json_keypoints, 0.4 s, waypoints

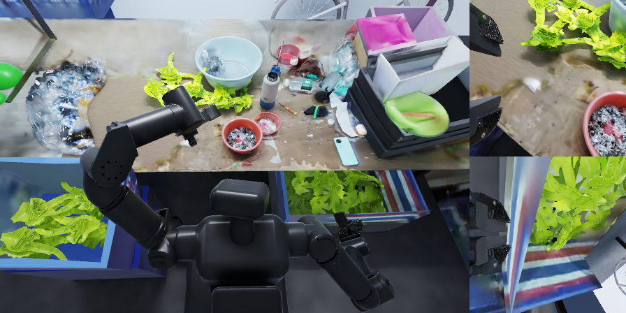R 191 -656 -270, 54 -59 -60, -2 -73 69, 6. L 460 213 217, 45 19 -87, -73 -48 -48, 59. Camera -143 39 1073, 49 -3 -87, -3 -100 2
{"right": {"points": [126.6, -585.2, -197.9, 191.6, -646.1, -279.5, 191.0, -665.3, -261.3]}, "left": {"points": [406.0, 191.1, 321.9, 431.0, 194.5, 198.1, 488.8, 232.4, 235.9]}}

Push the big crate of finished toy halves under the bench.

{"right": {"points": [73.9, -559.0, -141.6, 137.9, -604.5, -238.8, 136.6, -655.1, -191.1]}, "left": {"points": [406.0, 191.0, 321.9, 431.1, 194.5, 198.2, 488.7, 232.3, 235.9]}}
